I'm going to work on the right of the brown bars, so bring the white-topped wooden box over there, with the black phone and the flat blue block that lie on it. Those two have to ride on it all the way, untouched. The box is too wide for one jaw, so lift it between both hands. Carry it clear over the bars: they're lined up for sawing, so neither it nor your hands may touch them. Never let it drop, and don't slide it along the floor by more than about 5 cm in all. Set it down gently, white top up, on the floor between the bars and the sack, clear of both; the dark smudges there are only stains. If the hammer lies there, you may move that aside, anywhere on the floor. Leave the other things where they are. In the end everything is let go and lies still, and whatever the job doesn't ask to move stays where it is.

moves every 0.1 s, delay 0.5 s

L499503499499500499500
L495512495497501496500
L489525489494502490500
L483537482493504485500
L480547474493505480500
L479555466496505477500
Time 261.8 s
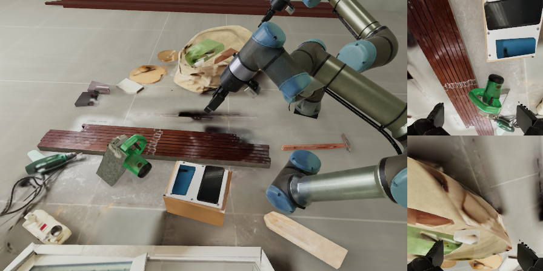C546 R577635590454587518463499407088 L507634418452586518465500406088

L480561458500505474500
L482565451506504474500
L485566445511503474500
L489565441516501477500
L494562440520499481500
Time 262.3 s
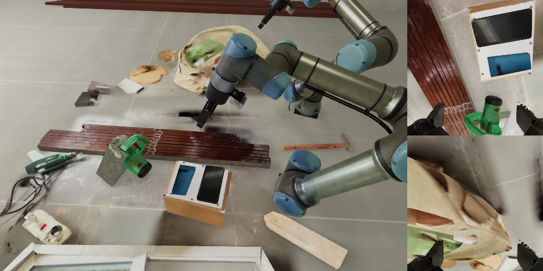C546 R577635590454587518463499407088 L500651409476596512459501409088

L498556443522496486500
L501549448521495490500
L502540455519495493500
L503530465515495496500
L501518478509496498500
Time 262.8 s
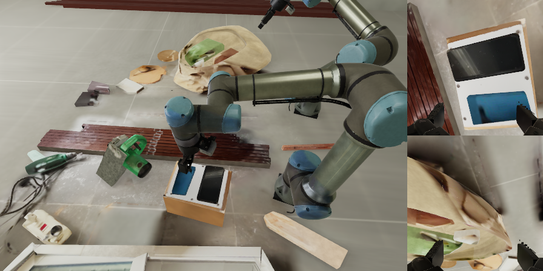C546 R577635590454587518463499407088 L494684381516593534463538415088

L500508490504498500500
L499502497
hold
hold
hold
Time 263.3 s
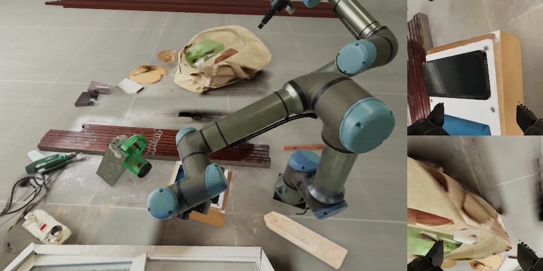C546 R577635590454587518463499407088 L495699365521580556473560425088

R497500500
R486499498498498502500
R471499495495496503500
R453499490493494505500
R438500483490493505500
R424503472488492506500
R413508459485490505500
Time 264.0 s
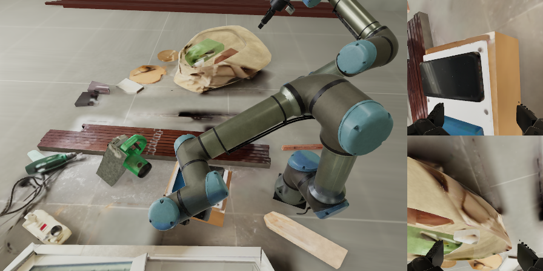C546 R576635590453587517464499407088 L495699364520580557473560425088

R404514442483489504500
R400521423481488502500
R400528401480487500500
R406536379479486498500
R443525418487491498500
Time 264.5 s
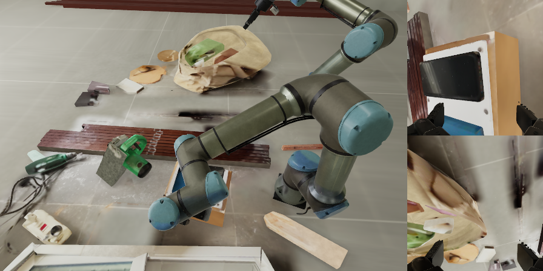C546 R542636577445583494478478405088 L495699364520580557473560425088

R452530406487491496500
R455538383485489494500
R462535394487490494500
R477538392488491493500
R487545374488490491500
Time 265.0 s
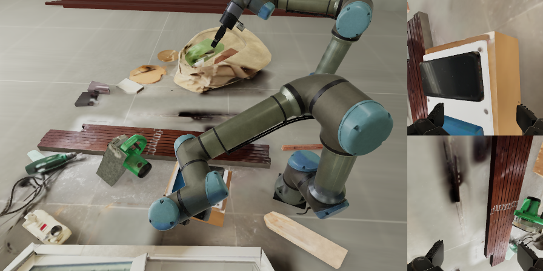C546 R505648536450578462494453412088 L495699364520580557473560425088

R490540388489490492500
R503540394491491491500
R514544386491490490500
R514539400493492491500
R521536414494493491500
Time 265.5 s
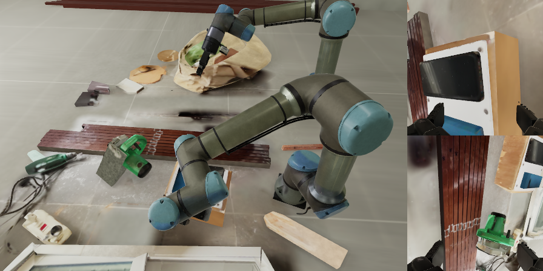C546 R492665486465572440500436423088 L495699364520580557473560425088

R527537415495493491500
R538546396494490489500
R532534426496493492500
R522521455497496495500
R510509480
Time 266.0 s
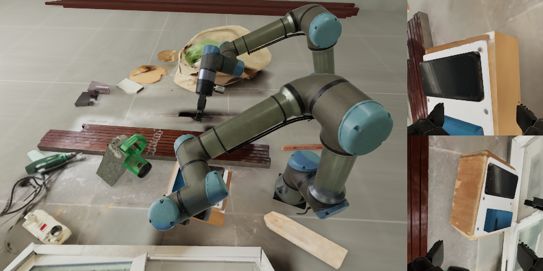C546 R496681443483568429500428431088 L495699364520580557473560425088

R502503495
hold
hold
hold
hold
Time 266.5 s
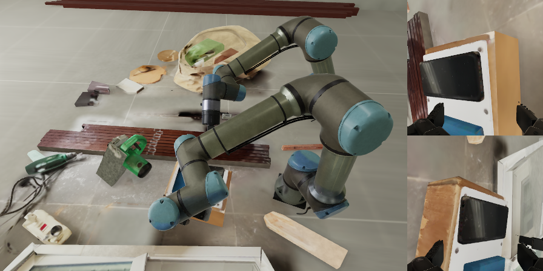C546 R509695411498564423498423436088 L495699364520580557473560425088

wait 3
R499503499 L501502502
R499507497 L501505503
R498512496 L502508506
R498514495 L501509507501500499500
R497515495 L502510507
R497515495 L501510507
R497515495 L502510507
R498512497 L501508506501500499500
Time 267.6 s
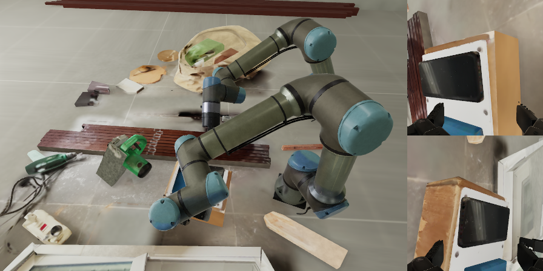C546 R508699410498564423498423436088 L495701365520580557473560425088

R498511497 L502508505
R498511497 L502508506
R498513496 L502508506
R498511496 L501507506501500500500
R498509497 L501506505
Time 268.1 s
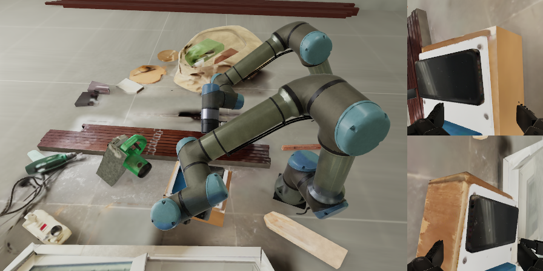C546 R507705408498564423498423436088 L496705368521579558474561426088

R499508498 L501506504
R499507498 L501506504
R499505498 L501504503
R499505498 L502504504
R499504498 L502504504
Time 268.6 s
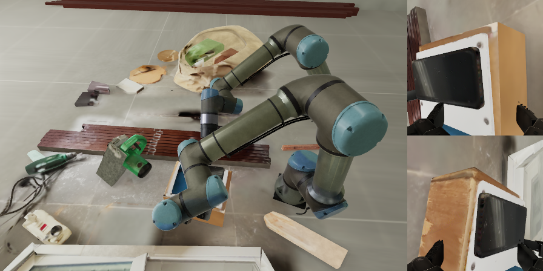C546 R507710406498564423498423436088 L496708370521578559474562426088

R499505497 L502505505
R499504497 L501504504
R498504497 L501504504
R499503498 L501503503
R499502498 L502503503
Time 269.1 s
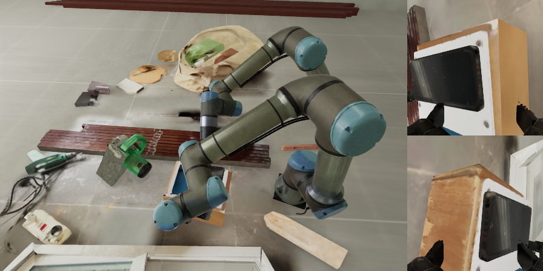C546 R507713405498564423498423436088 L496710371521578559474562426088

R499501498 L502502503
R499502498 L502502504
R499502498 L501502504
R499502498 L501501504
R499501498 L501501503
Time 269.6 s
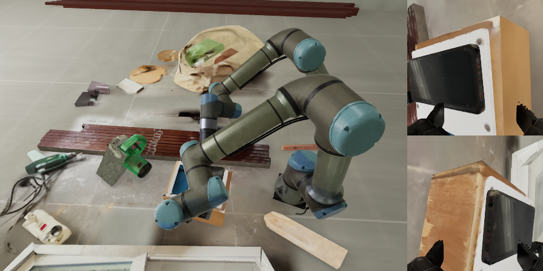C546 R506714404498564423498423436088 L497711372521578559474562426088

R499501498 L502500503
R499501498 L501500503
R498501497 L501500504
R499500498 L501501503
R499500498 L502500503
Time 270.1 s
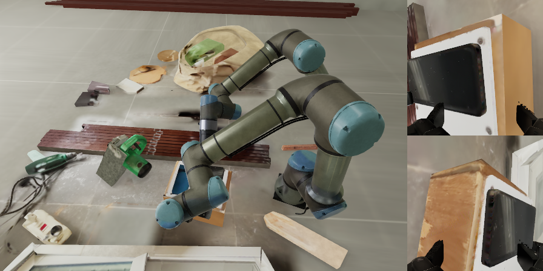C546 R506715403498564423498423436087 L497712373521578559474562426088

R499500499 L501499503
R499500498 L501499503
L501499503
R500500499 L501499502
R499499499 L501499502
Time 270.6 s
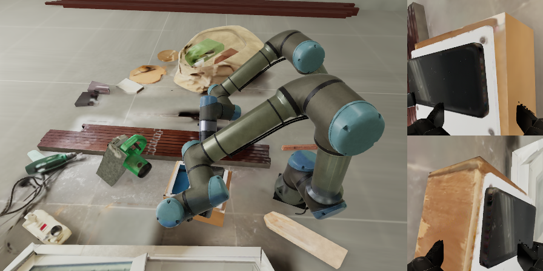C546 R506715402498564423498423436088 L497712374521578559474562426088

hold
hold
hold
hold
hold
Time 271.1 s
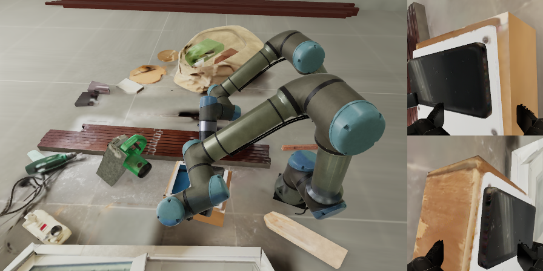C546 R506715401498564423498423436088 L497712375521578559474562426088

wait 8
L501500502
R500498499 L501499503
R500497498 L501499503
R500495498 L501499503
R500494498 L501498503
R500492498 L501498503
R500489498 L501495503
R500486497 L500493503
R500482497 L500490502
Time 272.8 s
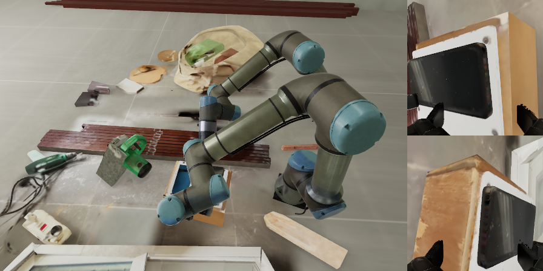C546 R505715401498564424498423436088 L498712375521578558474562426088

R499480497 L499488502
R500478497 L500486502
R499478496 L500486502
R500478497 L500486502
R500479497 L499486502
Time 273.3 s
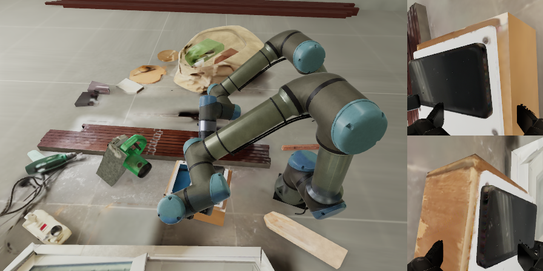C546 R505713401499565424497424435088 L498710375521578558474562426088

R500478497 L500486502
R500479496 L499486502
R500478497 L500486502
R500478497 L500486502
R500479496 L500487502
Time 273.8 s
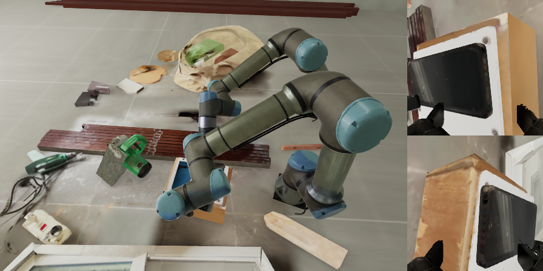C546 R505707402499565424497424435088 L498704375521578558474562426088

R500480496 L499488502
R500484496 L499492502
R500488496 L500496502
R500491497 L500498502
R501491497 L500498502
